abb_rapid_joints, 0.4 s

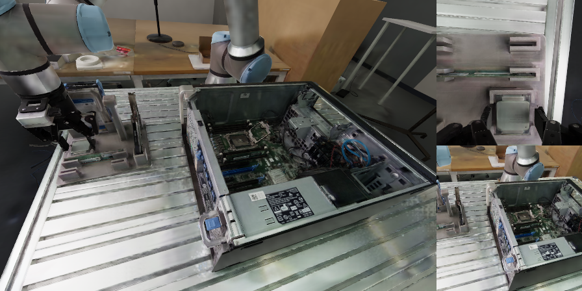R joints 15 -66 110 -133 -91 103, 272 -497 31, -1 0 -100, 6 -100 0, 57. Camera 685 -269 415, -63 28 -72, 29 95 12
MoveAbsJ [15.5,-66.2,109.6,-133.5,-90.8,103.2], vmax, fine, tool0;
g_MoveTo 56.9;

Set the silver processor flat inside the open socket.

MoveAbsJ [15.5,-66.1,109.7,-133.6,-90.8,103.2], vmax, fine, tool0;
g_MoveTo 17.1;
